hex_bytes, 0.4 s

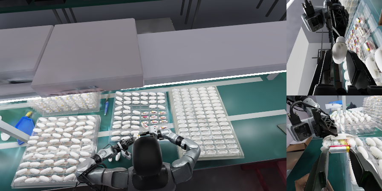R -42 944 325, -99 5 -14, -13 16 98, 33. L -77 935 315, 85 11 51, -9 99 -6, 22. Camera 1079, -2 82 57, 100 3 0

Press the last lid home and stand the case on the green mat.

8038007FD8018037FABB38347FB8408108037E5CDF
